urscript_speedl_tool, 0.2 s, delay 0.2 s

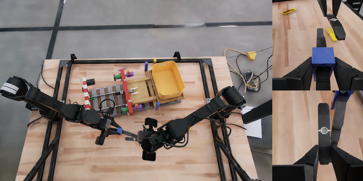R 10 898 159, -58 81 8, 10 -3 100, 15. L -100 908 206, 84 50 -21, -24 1 -97, 25. Camera 1017, -1 90 43, 100 1 0

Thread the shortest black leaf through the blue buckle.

speedl(in_tool([0.006, 0.026, 0.016, -0.10, 0.08, 0.20]), a=5) # right
rq_move(255) # right
speedl(in_tool([0.000, 0.000, 0.000, 0.00, 0.00, 0.00]), a=5) # left
rq_move(255) # left
